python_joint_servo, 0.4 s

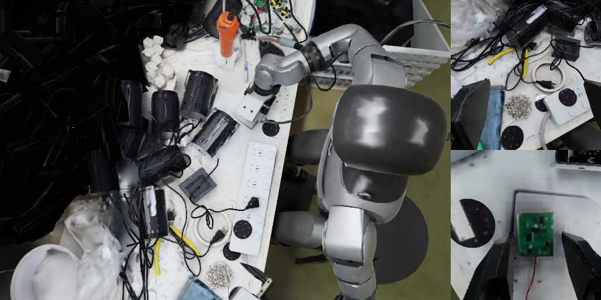R joints -23 -46 39 -13 -6 50 51, 212 -146 23, 7 28 -96, 96 -28 -1, 39. L joints 21 40 73 -49 -16 74 -82, 159 278 237, 74 -33 -59, -37 -93 6, 80. Camera 190 208 1061, 6 -22 -97, -96 -27 0
right.servo_j([-0.399, -0.797, 0.686, -0.230, -0.098, 0.872, 0.895])
right.gripper.move(0.039)
left.servo_j([0.367, 0.698, 1.278, -0.858, -0.273, 1.297, -1.426])
left.gripper.move(0.080)

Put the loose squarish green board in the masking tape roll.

right.servo_j([-0.399, -0.793, 0.685, -0.233, -0.098, 0.870, 0.893])
right.gripper.move(0.015)
